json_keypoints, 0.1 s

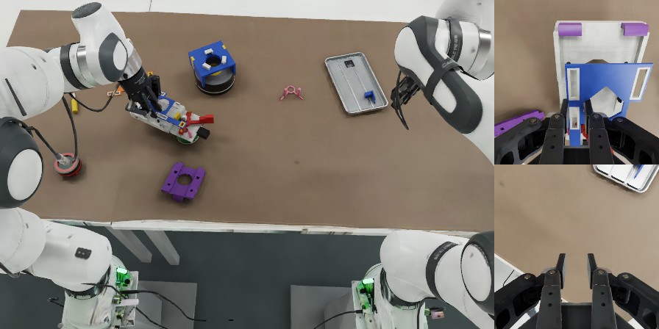R 394 -373 249, -1 5 -100, 62 -78 -5, 28. L 439 274 104, -10 -26 -96, 91 -42 2, 21. Camera -181 9 1031, 44 0 -90, 3 -100 2
{"right": {"points": [395.8, -378.7, 369.0, 379.3, -354.2, 250.2, 409.3, -391.7, 248.1]}, "left": {"points": [450.9, 305.3, 219.4, 457.3, 265.4, 104.5, 419.8, 282.8, 103.8]}}

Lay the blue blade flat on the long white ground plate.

{"right": {"points": [383.4, -383.7, 368.1, 368.1, -365.0, 248.1, 398.7, -402.6, 248.1]}, "left": {"points": [446.4, 308.2, 215.1, 442.6, 274.6, 99.5, 424.3, 283.0, 99.4]}}
